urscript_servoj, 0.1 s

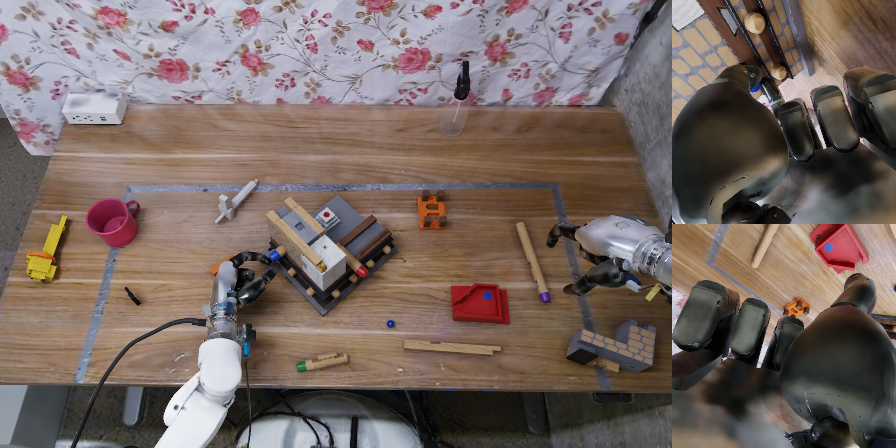R joints -88 -72 43 -109 -5 17 49, 468 -382 271, -3 26 -97, -99 -11 0, 70, tips -6 -132 242, -7 -217 242, 9 -150 145, 31 -152 139, 49 -153 126. L joints 68 23 20 -112 -7 26 27, 557 131 78, 60 -75 -28, 63 66 -42, 3, tips -27 164 220, -28 177 218, -17 159 128, 3 163 122, 21 171 111. Camera 109 -12 1041, 49 1 -87, 2 -100 0
servoj([-1.5354, -1.2600, 0.7571, -1.9005, -0.0950, 0.3014, 0.8498]) # right
rq_move(67) # right
set_thumb([-0.006, -0.132, 0.242]) # right
set_index([-0.007, -0.217, 0.242]) # right
set_middle([0.009, -0.150, 0.145]) # right
set_ring([0.031, -0.152, 0.139]) # right
set_little([0.049, -0.153, 0.126]) # right
servoj([1.1944, 0.3957, 0.3516, -1.9525, -0.1170, 0.4471, 0.4736]) # left
rq_move(247) # left
set_thumb([-0.027, 0.164, 0.220]) # left
set_index([-0.028, 0.177, 0.218]) # left
set_middle([-0.017, 0.159, 0.128]) # left
set_ring([0.003, 0.163, 0.122]) # left
set_little([0.021, 0.171, 0.111]) # left

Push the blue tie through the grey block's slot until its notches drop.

rq_move(64) # right
set_index([-0.006, -0.216, 0.242]) # right
servoj([1.1854, 0.3936, 0.3533, -1.9491, -0.1151, 0.4454, 0.4740]) # left
